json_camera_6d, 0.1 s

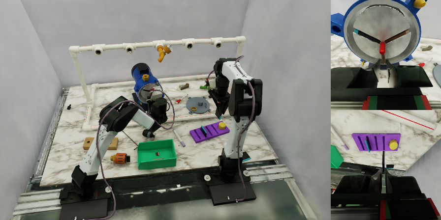R 275 4 1030, 0 72 69, 93 -25 26, 6. L -79 -52 1183, -33 -65 68, 94 -24 23, 18. Camera 886, 0 -72 -70
{"right": {"position": [0.275, 0.004, 1.030], "rotation": [-0.362, -0.643, 0.675, 0.932, -0.250, 0.262], "gripper": 0.006}, "left": {"position": [-0.079, -0.052, 1.183], "rotation": [-0.017, -0.720, -0.694, 0.944, -0.241, 0.227], "gripper": 0.018}}

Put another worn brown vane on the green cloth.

{"right": {"position": [0.275, 0.004, 1.030], "rotation": [-0.362, -0.643, 0.675, 0.932, -0.250, 0.262], "gripper": 0.000}, "left": {"position": [-0.081, -0.054, 1.188], "rotation": [-0.012, -0.723, -0.691, 0.945, -0.234, 0.229], "gripper": 0.018}}
